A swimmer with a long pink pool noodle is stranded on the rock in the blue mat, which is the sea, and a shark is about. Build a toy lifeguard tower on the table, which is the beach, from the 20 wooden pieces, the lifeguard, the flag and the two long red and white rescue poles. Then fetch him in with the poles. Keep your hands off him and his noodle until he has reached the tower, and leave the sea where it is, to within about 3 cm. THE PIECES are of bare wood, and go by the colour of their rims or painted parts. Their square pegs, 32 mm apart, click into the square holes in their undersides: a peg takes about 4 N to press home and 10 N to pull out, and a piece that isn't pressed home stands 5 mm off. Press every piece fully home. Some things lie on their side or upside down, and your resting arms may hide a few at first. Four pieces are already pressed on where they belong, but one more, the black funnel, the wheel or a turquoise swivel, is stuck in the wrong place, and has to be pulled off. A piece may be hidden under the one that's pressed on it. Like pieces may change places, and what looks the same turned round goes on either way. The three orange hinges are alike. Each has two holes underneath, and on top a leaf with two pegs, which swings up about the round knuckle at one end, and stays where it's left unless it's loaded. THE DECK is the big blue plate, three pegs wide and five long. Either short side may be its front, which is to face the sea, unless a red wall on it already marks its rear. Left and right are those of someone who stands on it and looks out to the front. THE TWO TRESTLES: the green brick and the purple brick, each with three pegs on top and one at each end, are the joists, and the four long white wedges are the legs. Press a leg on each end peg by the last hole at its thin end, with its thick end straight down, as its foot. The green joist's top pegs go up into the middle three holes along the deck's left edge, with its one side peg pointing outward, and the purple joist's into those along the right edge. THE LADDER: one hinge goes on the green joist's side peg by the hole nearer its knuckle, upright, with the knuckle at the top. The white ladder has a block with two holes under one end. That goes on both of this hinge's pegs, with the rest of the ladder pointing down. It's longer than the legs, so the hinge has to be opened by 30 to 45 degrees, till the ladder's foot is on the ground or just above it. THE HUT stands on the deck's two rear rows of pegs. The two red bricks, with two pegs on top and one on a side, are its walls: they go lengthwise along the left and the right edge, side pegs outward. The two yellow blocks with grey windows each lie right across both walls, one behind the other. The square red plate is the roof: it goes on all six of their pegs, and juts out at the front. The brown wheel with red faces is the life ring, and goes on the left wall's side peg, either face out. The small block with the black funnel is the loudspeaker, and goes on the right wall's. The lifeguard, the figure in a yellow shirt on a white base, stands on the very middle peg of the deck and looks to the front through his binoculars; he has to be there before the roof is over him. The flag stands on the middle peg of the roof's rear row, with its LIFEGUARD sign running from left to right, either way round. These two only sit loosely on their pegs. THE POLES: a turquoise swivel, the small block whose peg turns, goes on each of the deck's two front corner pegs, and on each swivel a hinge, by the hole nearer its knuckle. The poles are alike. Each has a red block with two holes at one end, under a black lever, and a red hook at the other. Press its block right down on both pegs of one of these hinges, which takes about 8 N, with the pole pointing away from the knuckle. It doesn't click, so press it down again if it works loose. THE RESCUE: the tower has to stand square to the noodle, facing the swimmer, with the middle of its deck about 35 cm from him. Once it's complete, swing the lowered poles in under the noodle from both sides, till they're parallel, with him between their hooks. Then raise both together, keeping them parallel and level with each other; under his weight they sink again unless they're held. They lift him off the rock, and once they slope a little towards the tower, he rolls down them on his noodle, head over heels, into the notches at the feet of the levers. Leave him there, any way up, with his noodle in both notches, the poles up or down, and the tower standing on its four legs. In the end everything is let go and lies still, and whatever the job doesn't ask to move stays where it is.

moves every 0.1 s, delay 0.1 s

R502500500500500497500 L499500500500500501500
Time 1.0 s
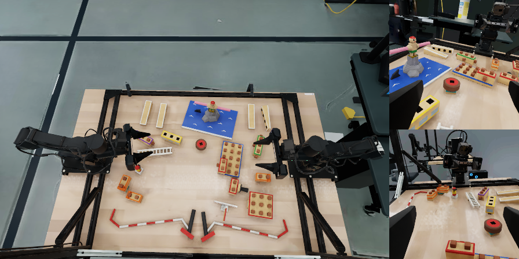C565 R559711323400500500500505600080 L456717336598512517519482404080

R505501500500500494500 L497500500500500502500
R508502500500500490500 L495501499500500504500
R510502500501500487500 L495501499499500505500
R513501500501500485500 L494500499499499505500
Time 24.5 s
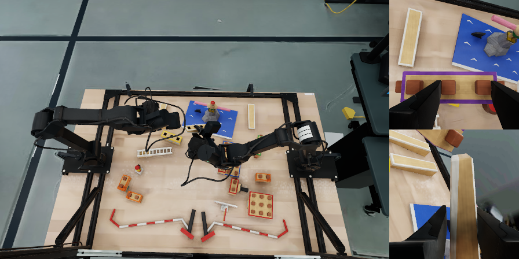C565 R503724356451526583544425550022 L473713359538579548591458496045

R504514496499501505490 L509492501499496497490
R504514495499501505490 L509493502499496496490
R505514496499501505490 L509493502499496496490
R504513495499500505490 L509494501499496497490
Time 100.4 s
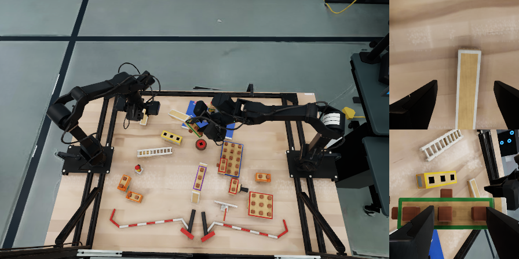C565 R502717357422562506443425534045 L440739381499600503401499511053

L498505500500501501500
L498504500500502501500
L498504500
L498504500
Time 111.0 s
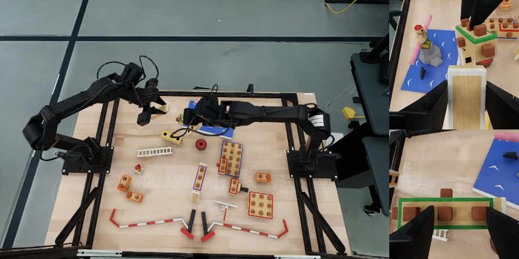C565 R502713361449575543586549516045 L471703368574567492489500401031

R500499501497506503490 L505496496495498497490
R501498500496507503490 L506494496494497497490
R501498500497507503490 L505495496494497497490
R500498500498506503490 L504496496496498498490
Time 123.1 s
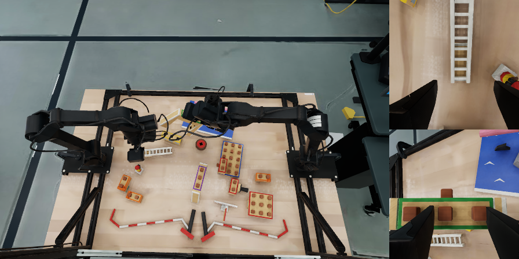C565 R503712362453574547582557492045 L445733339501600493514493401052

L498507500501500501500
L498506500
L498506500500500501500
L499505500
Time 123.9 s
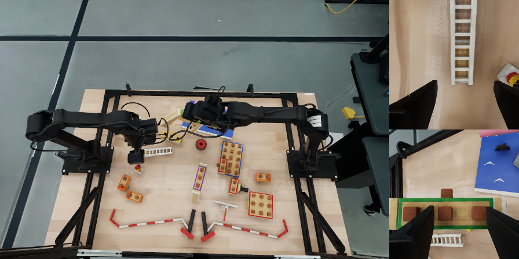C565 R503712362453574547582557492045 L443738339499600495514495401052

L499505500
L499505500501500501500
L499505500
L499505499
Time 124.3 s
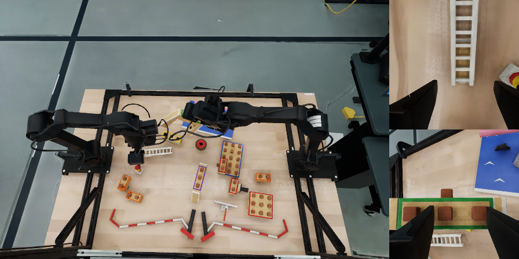C565 R503712362453574547582557492045 L443740339498600495514496401052

L499505500
L499503500
hold
hold
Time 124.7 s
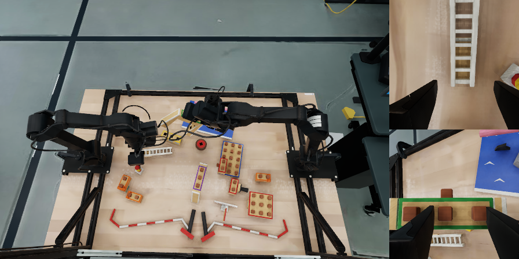C565 R503712362453574547582557492045 L443741339498600496514496401052

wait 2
L500505500500501501500
L500510500
L500512501
L500508500
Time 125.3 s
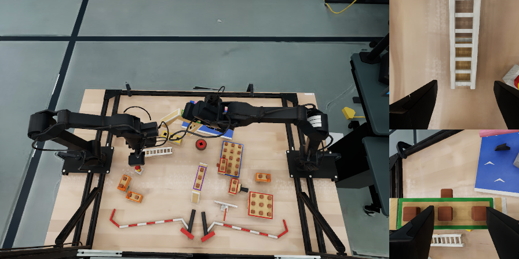C565 R503712362453574547582557492045 L442744339497600496514496401052

L500507500
L500508500
L500509501
L500508501
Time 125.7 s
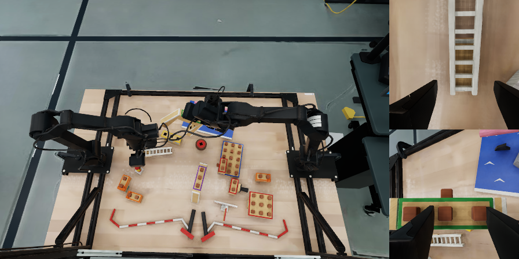C565 R503712362453574547582557492045 L442747339497600496514496401052

L500507500
L500505500
L500505500
L500505500
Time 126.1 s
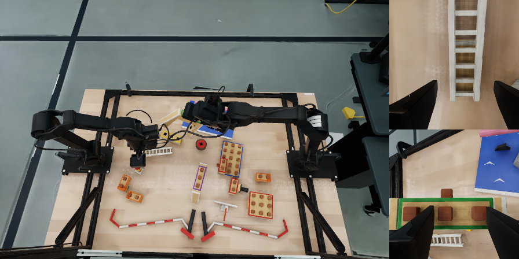C565 R503712362453574547582557492045 L442749339497600496514496401052

L500505500
L500505500
L500505500
L499505500
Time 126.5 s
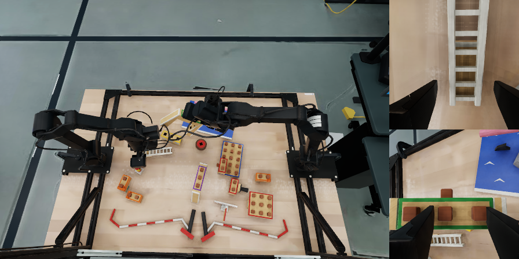C565 R503712362453574547582557492045 L442751339497600496514496401052

L500505500
L500505500
L500505500
L500505500
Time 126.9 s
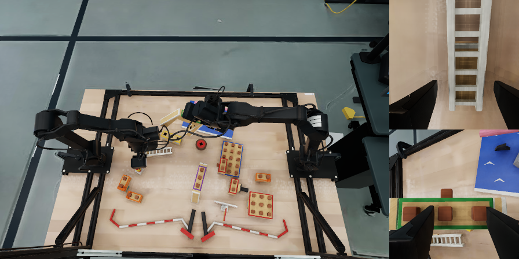C565 R503712362453574547582557492045 L442753339497600496514496401052

L500505500
L499504500
L500502500500500500460
L500500500500500500460
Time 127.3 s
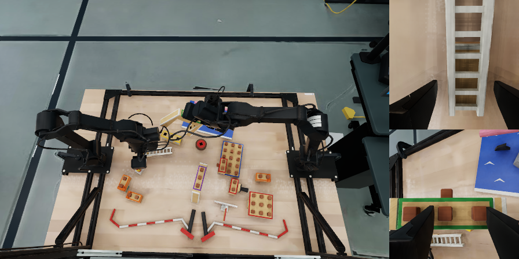C565 R503712362453574547582557492045 L442755339497600496514496401047

L500500500500500500460
L501500500500500500470
L500500500500500500469
L501500500500500500469
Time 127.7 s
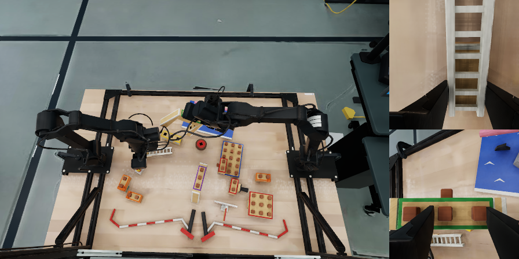C565 R503712362453574547582557493045 L442755339497600496514496401031

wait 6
L500494500
L499488500
L500488500
L500488500
L501486500
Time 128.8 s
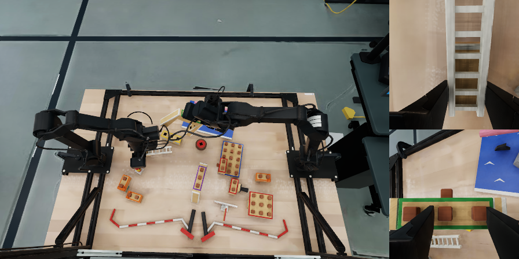C565 R503712362453574547582557493045 L443751339497600496514496401031

L501484499
L501484499
L502487500
L502488496500501500490
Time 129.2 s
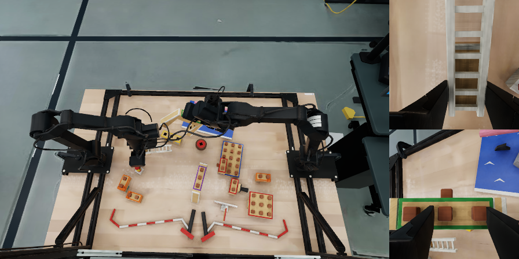C565 R503712362453574547582557493045 L443745339497600496513496401031

L502489492500502500490
L502488491500503499490
L501488491500503500490
L502488491500503500490
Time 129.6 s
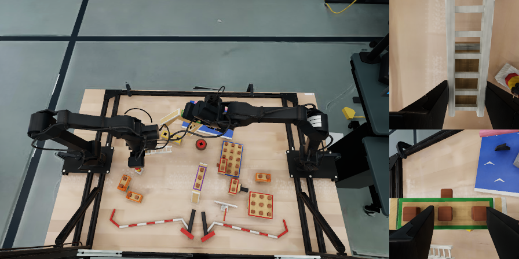C565 R503712362453574547582557493045 L443741336497600496510496401031

L503488491500503500490
L502490493500503499490
L501494490500503500490
L500496487500504500490
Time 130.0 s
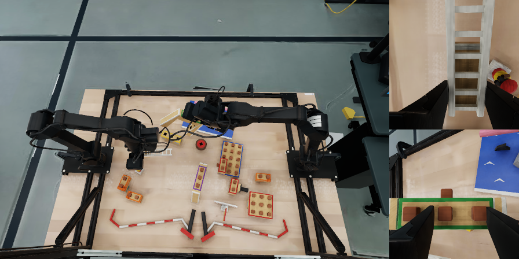C565 R503712362453574547582557493045 L444736332497600496505496400031

L500496485500505500490
L500496485500505500490
L500497485500504499490
L500497486500504499490
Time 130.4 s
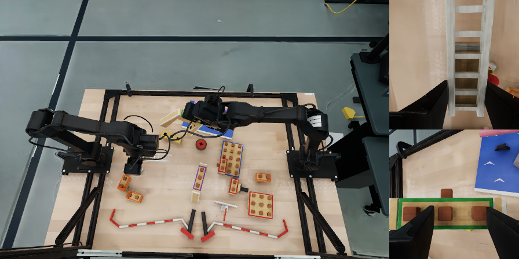C565 R503712362453574547582557493045 L444735327496600496499496400031

L500496486500505500490
L500497491500504500490
L499499490500503500490
L498501488500504500490
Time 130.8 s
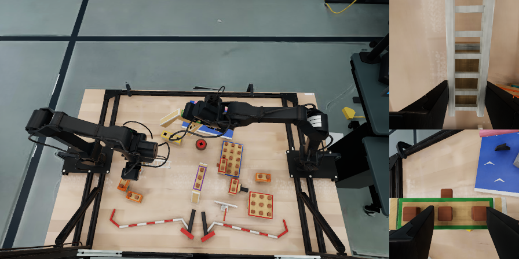C565 R503712362453574547582557493045 L444734322496600497493497400031

L498500485499505500490
L497500486499505500490
L497500486500504500490
L498501487500504500490
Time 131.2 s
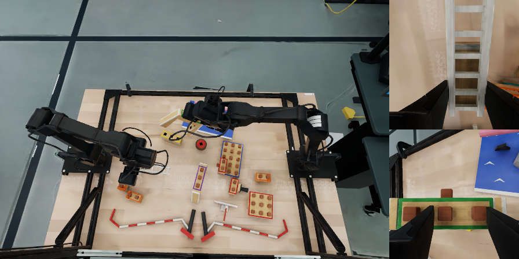C565 R503712362453574547582557493045 L443734317496600497487496401031

L498500489500503500490
L498500490500503500490
L499500493
L499500494500502500490
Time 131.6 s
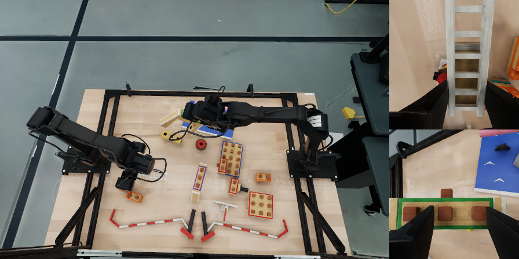C565 R503712362453574547582557493045 L442735313496600497482496402031

L498500494
L497501493500502500490
L498501494500502500490
L498501494500502500490
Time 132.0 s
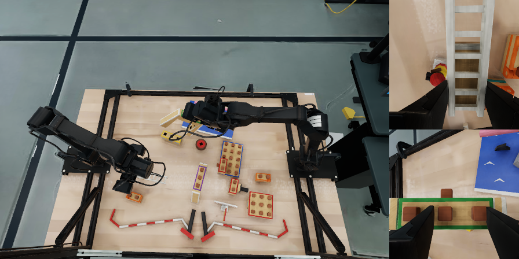C565 R503712362453574547582557493045 L441735310496600497479496402031

L499500495500502499490
L498501496
L498501496500502500490
L498501496
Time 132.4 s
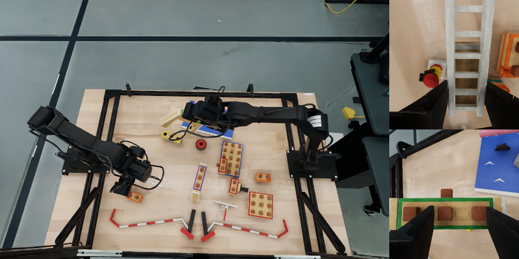C565 R503712362453574547582557493045 L441735309496600497478497403031

L499500495499502500490
L498500495
L498500495500502500490
L498501495
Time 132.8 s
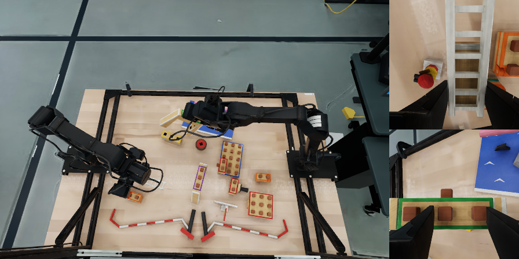C565 R503712362453574547582557493045 L440735307496600497475496403031

L499500496
L498500496500501500490
L499500497
hold
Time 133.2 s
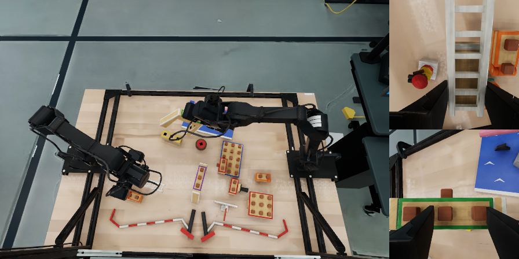C565 R503712362453574547582557493045 L439735305496600497473496404031

hold
hold
L499499494
L498499488
L499499485
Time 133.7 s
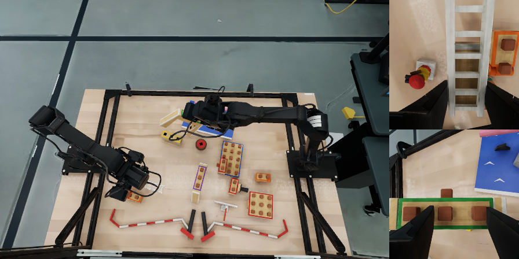C565 R503712362453574547582557493045 L439735303496600497473496404031

L499499490
L498500490
L497501489
L498501488
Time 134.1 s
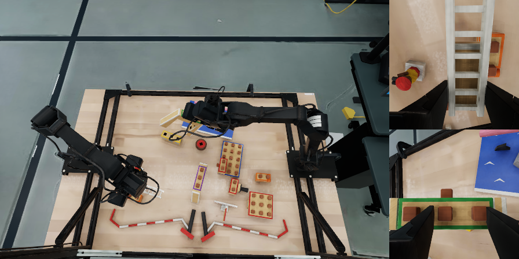C565 R503712362453574547582557493045 L439735299496600498473497404031

L498500489
L498500490
L498501491
L499501492
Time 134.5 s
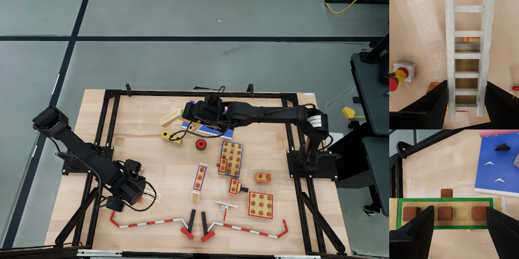C565 R503712362453574547582557493045 L438736295496600498473497404031

L499500494
L499502496
L499505497
L499506498
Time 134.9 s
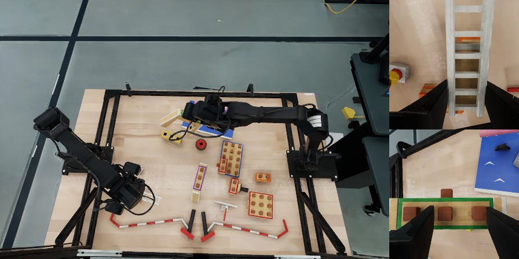C565 R503712362453574547582557493045 L437736293496600498473497404031

L499505498
L499504498
L499505498
L500505498
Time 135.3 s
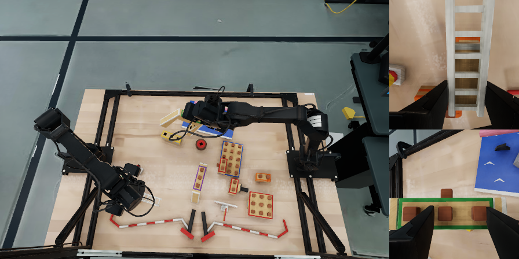C565 R503712362453574547582557493045 L437738292496600498473497404031

L500505498
L499504499
L499504499
L499505499
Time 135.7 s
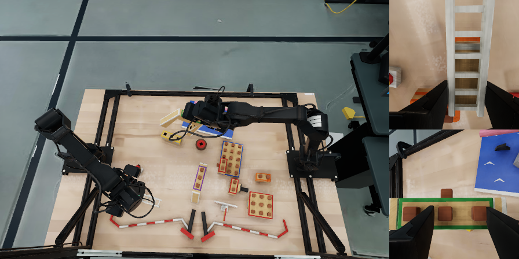C565 R503712362453574547582557493045 L437740291496600498473497404031

L500505498
L499504498
L499502499
hold
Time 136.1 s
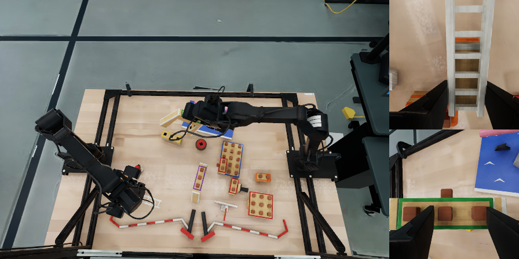C565 R503712362453574547582557493045 L437741291496600498473497404031

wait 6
L501502500499500500490
L501503500
L501504500
L500504499
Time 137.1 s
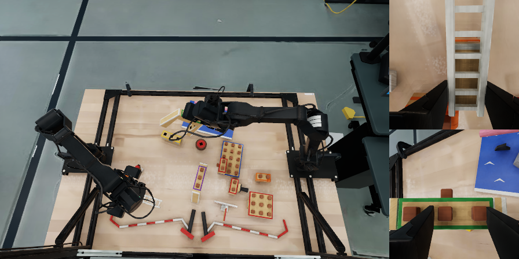C565 R503712362453574547582557493045 L437742291496600497474496404031

L500504499
L500504500
L501504500
L500504500
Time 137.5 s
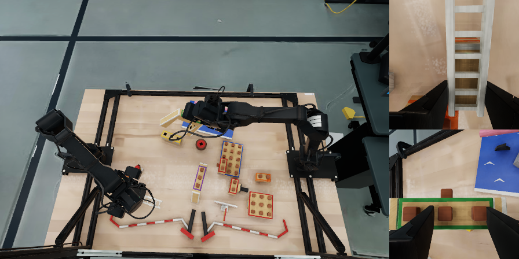C565 R503712362453574547582557493045 L437744291496600497474496404031

L499505500
L500505500
L500505500
L500505500
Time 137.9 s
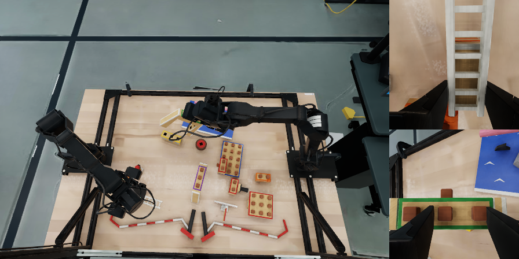C565 R503712362453574547582557493045 L437746291496600497474496404031

L500504500
L499504501
L498504502
L498503502501500501490
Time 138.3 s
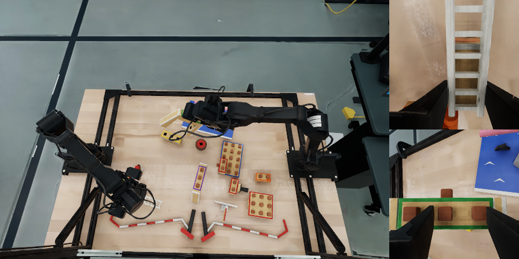C565 R503712362453574547582557493045 L437747291497600496474496404031

L497504503
L496505503502500502490
L496505504
L497504503
L497504502
L499500500500500500490
L502496498499500499490
L502498499
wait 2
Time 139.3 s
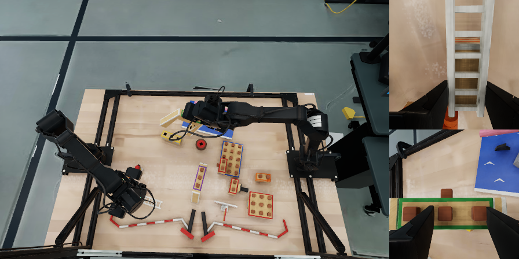C565 R503712362453574547582557493045 L437747291497600496474496404031

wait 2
R499499498502498499490 L500494500
R498499496503496497490 L499488500
R498498495504495497490 L500486499
R498498496504495497490 L501485500499499500490
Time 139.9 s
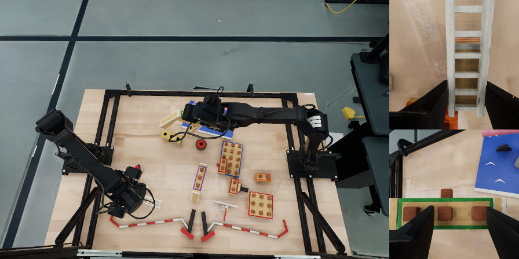C565 R502712361453574548583555497045 L437744291496600497474496404031

R498499496504495497490 L502485500498498500490
R498498496504495497490 L501485501499497500490
R498499495505495496490 L502485501499497500490
R498499495504496497490 L502487500
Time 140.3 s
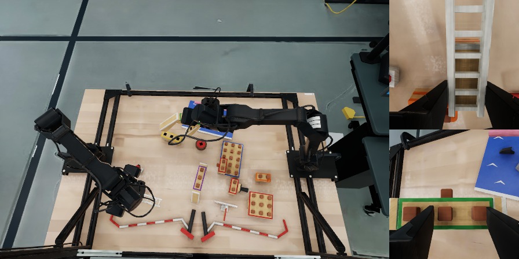C565 R502711359452574548586551506045 L437739291496600496476495403031

R498498494506494495490 L503487502497493500490
R497497491508491493490 L504487504495488500490
R497497492507491494490 L505489505496488500490
R497497490508490493490 L506491505495487500490
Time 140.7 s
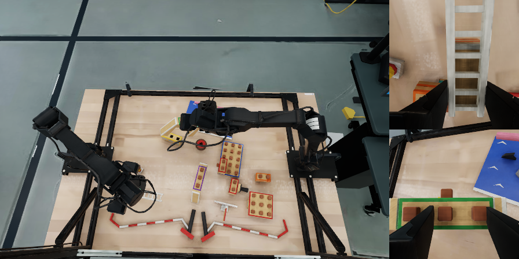C565 R501710356453573550588544519045 L439734292497600492487491401031

R496496489510489492490 L506491506494485501490
R497496492507492494490 L504494504496489501490
R497497492507492494490 L504494505496489500490
R497497490509491493490 L505493506494486500490
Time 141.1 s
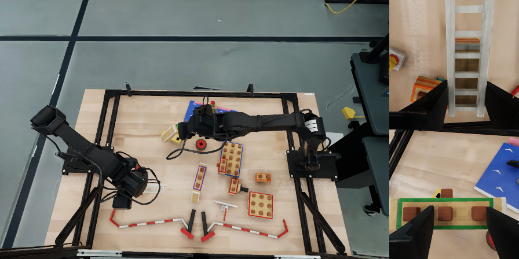C565 R500709352453572551588533535045 L440731295498599485504485401031

R498497492507493494490 L504495505496488500490
R498497491507492494490 L504496505496489501490
R497496490509490493490 L506495507495486501490
R498497492507492494490 L505495505495489500490
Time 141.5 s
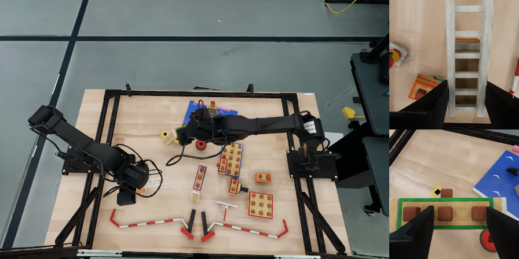C565 R499708348453571553585521548045 L442729297500598479521480404031

R498497491507492494490 L504496505495489500490
R498496490509491493490 L505496507494486500490
R498497491508492494490 L504496505496489500490
R498497491507492494490 L504497504496489500490
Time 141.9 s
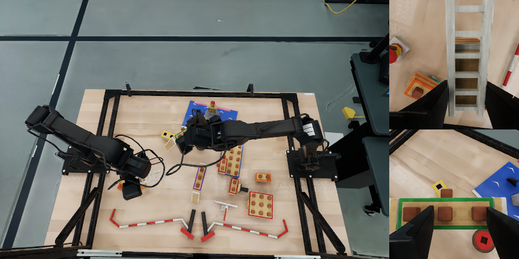C565 R498707344452569554579507561045 L444727300504596473538473412031

R498496490509491492490 L506495506494487500490
R499496491508492494490 L506496505495489500490
R499497490507492494490 L506496505495489500490
R498497489509491492490 L506496506494486500490
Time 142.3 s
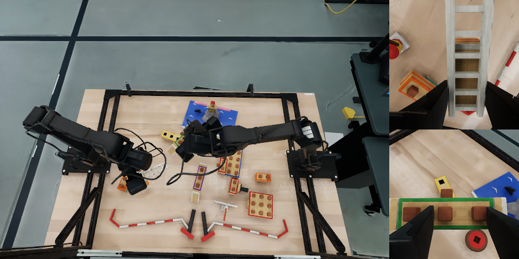C565 R498706340452567556571493570045 L446726302509594467552468421031

R498496491508493494490 L505497505495488500490
R499497491508492494490 L505497505495489500490
R499496489509491493490 L507495506493487499490
R499497491507492494490 L506496505494489499490
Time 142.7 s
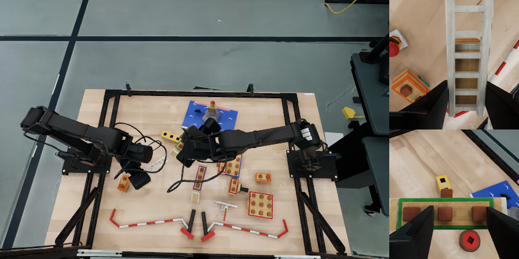C565 R497705337451566557562480576045 L448725304514592463564463433031

R499496490507492494490 L507496505494489499490
R499497490509491492490 L508496506493487499490
R499497491508493493490 L507496505495490499490
R500497491508493494490 L507496506494489499490
